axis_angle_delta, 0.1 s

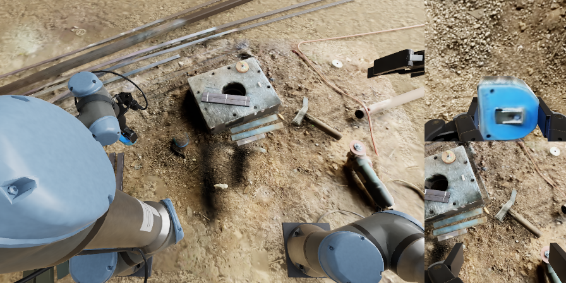R 375 -355 478, 46 1 -89, 3 -100 1, 88. L 395 364 89, -4 1 -100, -55 -84 1, 58. Camera 76 25 813, 38 0 -92, 1 -100 0

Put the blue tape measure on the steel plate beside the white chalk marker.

left position: 0.1 0.0 0.3; rotation: 0.83 -0.55 -0.05 0.1; gripper: 4.8
